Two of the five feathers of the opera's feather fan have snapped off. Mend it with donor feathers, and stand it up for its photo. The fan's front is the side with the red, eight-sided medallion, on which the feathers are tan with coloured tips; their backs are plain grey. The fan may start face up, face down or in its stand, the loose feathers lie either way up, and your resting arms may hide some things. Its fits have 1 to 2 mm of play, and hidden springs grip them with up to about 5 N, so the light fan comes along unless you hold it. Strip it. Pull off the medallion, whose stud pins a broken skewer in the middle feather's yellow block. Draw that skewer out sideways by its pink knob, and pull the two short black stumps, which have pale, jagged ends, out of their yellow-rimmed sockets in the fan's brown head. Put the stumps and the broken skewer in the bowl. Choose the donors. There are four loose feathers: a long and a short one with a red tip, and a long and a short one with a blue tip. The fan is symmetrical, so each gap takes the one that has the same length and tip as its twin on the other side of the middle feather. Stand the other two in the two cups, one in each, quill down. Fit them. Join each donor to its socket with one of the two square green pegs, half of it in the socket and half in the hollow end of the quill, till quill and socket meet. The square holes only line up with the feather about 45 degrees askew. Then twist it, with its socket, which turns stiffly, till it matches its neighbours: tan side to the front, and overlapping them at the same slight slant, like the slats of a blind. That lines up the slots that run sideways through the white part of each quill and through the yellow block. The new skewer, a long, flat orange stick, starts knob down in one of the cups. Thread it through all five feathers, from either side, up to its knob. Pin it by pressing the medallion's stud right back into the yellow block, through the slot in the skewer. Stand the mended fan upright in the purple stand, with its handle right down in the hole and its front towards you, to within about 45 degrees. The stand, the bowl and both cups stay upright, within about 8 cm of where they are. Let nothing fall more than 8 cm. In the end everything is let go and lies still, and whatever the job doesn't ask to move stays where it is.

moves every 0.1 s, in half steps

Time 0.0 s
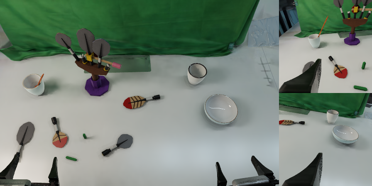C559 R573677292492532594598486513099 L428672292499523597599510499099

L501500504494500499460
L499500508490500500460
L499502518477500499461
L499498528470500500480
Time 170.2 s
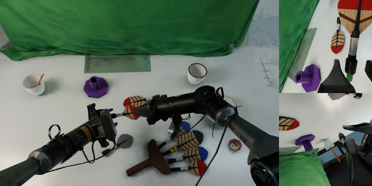C559 R499675329416553510462455419002 L479688332549556567531560426045

R503506498 L478520501495494506500
R502504499 L482518499494494505500
L486516498494496505500
L490514497494498502500
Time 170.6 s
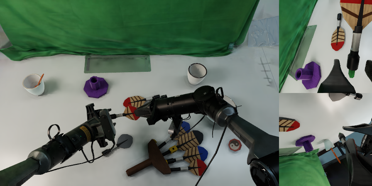C559 R499675329416554510462455419002 L477689332547558567531560426045

L495510496
L499508496
L500506497
R510486503503502500499 L486506495
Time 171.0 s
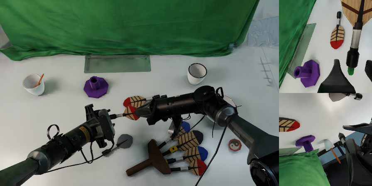C559 R499675329416554510462455419002 L476690332546559566532559426045

R520474507504502499499 L473508490498500501500
R542446514513504498499 L452510488497496502500
R561418522521506495499 L441506487497492502500
R573402526526508491499 L482496493485482503500
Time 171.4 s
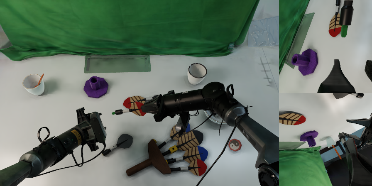C559 R504670330417555513460459418002 L469693330542563565533557424045

R578398522526510491499 L530492498472472503500
R567418513520510490499 L576488472456468505500
R553438508517508493499 L599486445447466502500
R530462503509504496499 L605492406440474502500
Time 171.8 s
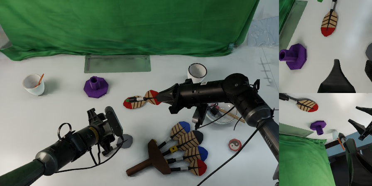C559 R516657333422557524454471416002 L479692325529578555545540420045

R515476504506502498499 L603496380438484501500
R505484504 L593496363440494502500
R504484505 L585494356442500503500
R504484505 L574502374451506501500
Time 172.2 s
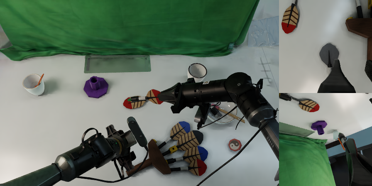C559 R517656333422558524453472416002 L492692306525592532548517414045

R504484505 L566512394458508501500
R502488503 L551524438476506501500
R501492502 L540532473487504499500
R501496502 L525520494
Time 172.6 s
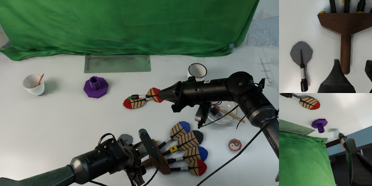C559 R517655334422557525453473416002 L500697294523596514546502411045

L520506500
L517494500
L517492500
L514492499
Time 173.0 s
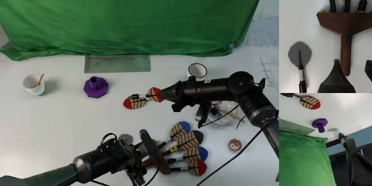C559 R517655334422557525453473416002 L500697294523596514546501411045

L514492499
L513494501
L510496500
L504500499
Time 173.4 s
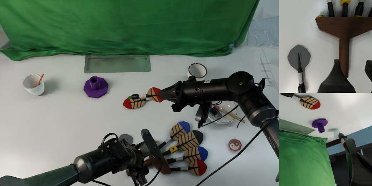C559 R517655334422557525453473416002 L502697294525596514546501411045

hold
hold
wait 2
L504510502
L509520506
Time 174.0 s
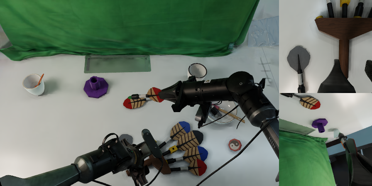C559 R517655334422557525453473416002 L502698294525596514545501411045

L518536511498498501500
L526546515
L526552515
L525554514
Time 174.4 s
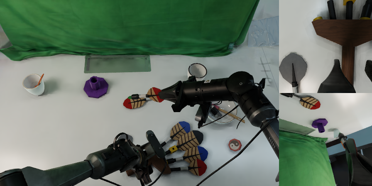C559 R517655334422557525453473416002 L506706296524596513545501411045

L520540510
L513530508
L508514504
L505504504
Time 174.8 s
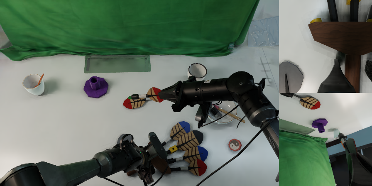C559 R517655334422557525453473416002 L508711297524596513545501411045

hold
hold
hold
L501498502499498498460
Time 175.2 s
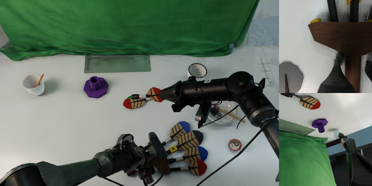C559 R517655334422557525453473416002 L508711297524596513545501411037

L500498500499498498460
L501498502500500500470
L501498502500500500479
L498498501500500500479
L498498501500500500479
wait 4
R498488491505496504499 L500482500
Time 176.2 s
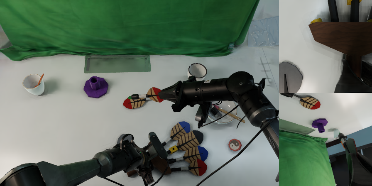C559 R517654334422557525453473416002 L508711297524596513546500411022

R495476484510492507499 L500466500
R492448466522484516499 L490448527507500500490
R488430449531478525499 L481432556516498495490
R489402441550472531499 L463426599530498493490
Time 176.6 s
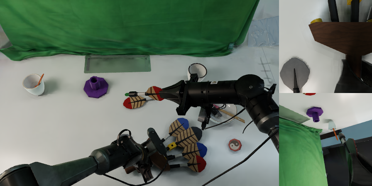C559 R516645329415546527462483409002 L506706301524596515547502412022

R493382440565472531499 L447426631541498495490
R517394483580482511499 L433428641548500497490
R536414526590496491499 L428424645550500498490
R555462551584506466499 L423420641554502500490
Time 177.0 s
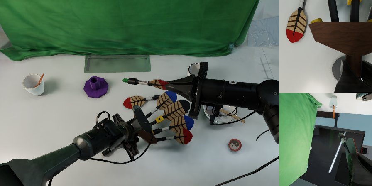C559 R519629327410529534472523407002 L494697322522591534549520415022

R567494560578510450499 L419418636556504501490
R550552518542502452499 L426430639565518507490
R527598473509490461499 L434444643572532514490
R510610483491488474499 L468472622576558516490
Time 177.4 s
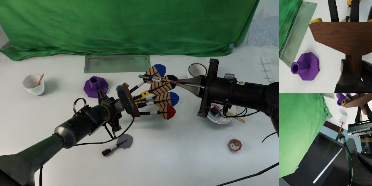C559 R527636330418540542480549415002 L480689345523576560539549422022

R503604515489490485499 L501498599573576516490
R503576538495494494499 L522498568572590510490
R502560543496496498499 L536484546568596502490
R497544540 L527462523560590493490
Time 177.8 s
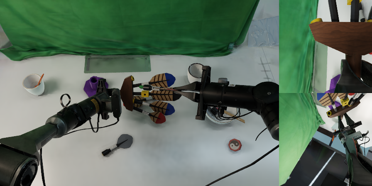C559 R527648334418545536487547413002 L481691358550554568501578437022

R493534538 L513448508555582490490
R485528533 L505448496542564489490
R477524529 L502458486530548490490
R481518519 L504472485517528493490
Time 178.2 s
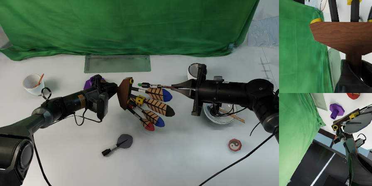C559 R526652339419545537486547413002 L479686360572538558487589457022

R488510511 L509480486508516494490
R492506506 L511484492504508495490
R494506505 L509484496501506494490
R494506505 L508484497501506494490
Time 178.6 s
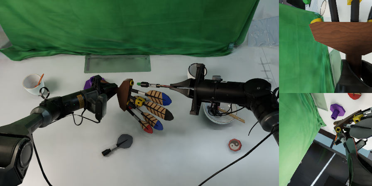C559 R525652340419545537486547413002 L480686359574537556486590459022

R495506504 L508486494501504494490
R495504504 L508488494501504494490
R497502502 L503492498
L502494499
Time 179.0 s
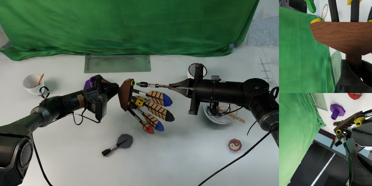C559 R525653340419545537486547413002 L481684358576535554487591460022

hold
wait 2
L503498498
L506496495498500501490
L508496494
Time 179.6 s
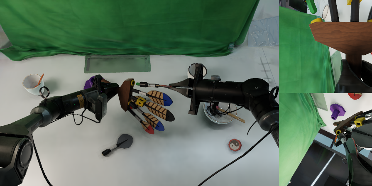C559 R525653340419545537486547413002 L481684358577535554487590459022

L507494492497502502490
L507494492
L506496495
L504494499
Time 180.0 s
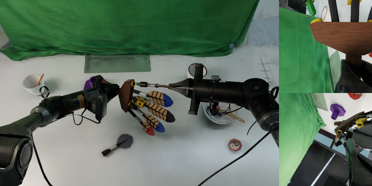C559 R525653340419545537486547413002 L482684357577536552487589457022

L504494499
L504494499
L504494499
L503494500
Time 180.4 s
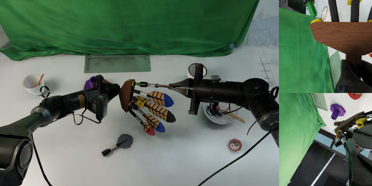C559 R525653340419545537486547413002 L482684357577537552486590458022

hold
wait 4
L502500499
L503500498
L505500496
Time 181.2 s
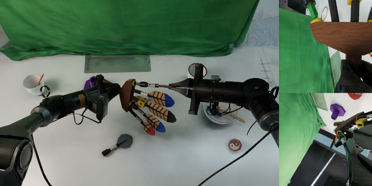C559 R525653340419545537486547413002 L483683357577537553486590458022

L505500496502500499490
hold
L502500499
L503500498499500498490
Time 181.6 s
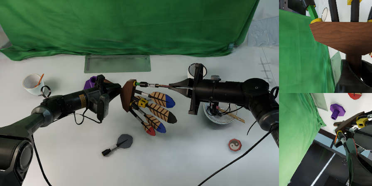C559 R525653340419545537486547413002 L483683357577537552485590459022

L505500496
L505498496498500497490
L508498497
L504498499
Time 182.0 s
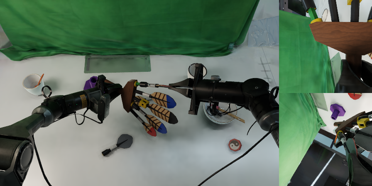C559 R525653340419545537486547413002 L484683357577536552485590459022

hold
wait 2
L503496498
L509494496
L509494496
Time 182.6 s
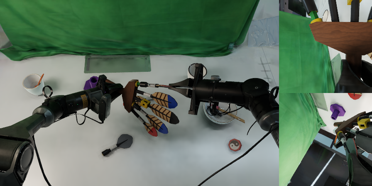C559 R525653340419545537486547413002 L485682356578536552485590459022

L510494493
L510494493
L511494492
L515492489
